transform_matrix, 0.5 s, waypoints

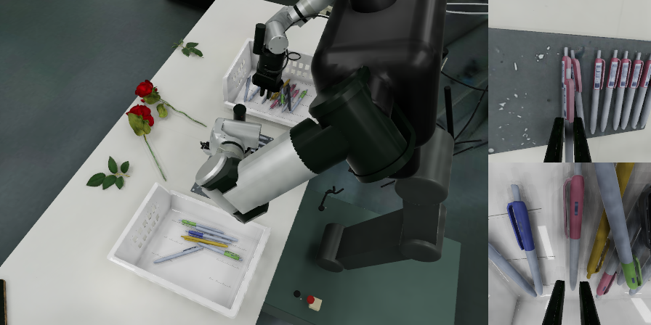R 292 -308 37, 3 17 -98, -99 16 0, 16. L 276 36 47, 9 -18 -98, 0 -98 18, 10. Camera 38 609 1007, 19 -52 -84, -94 -35 0
right matrix: -0.153 -0.988 0.029 0.292 -0.972 0.156 0.173 -0.308 -0.176 -0.001 -0.984 0.037; gripper: 0.016
left matrix: 0.996 -0.001 0.093 0.276 0.017 -0.983 -0.184 0.036 0.092 0.185 -0.979 0.047; gripper: 0.010

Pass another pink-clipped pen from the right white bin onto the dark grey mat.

right matrix: -0.153 -0.988 0.028 0.293 -0.973 0.156 0.173 -0.308 -0.175 -0.001 -0.985 0.037; gripper: 0.014
left matrix: 0.978 -0.032 0.207 0.298 -0.032 -0.999 -0.003 0.055 0.207 -0.003 -0.978 0.031; gripper: 0.000
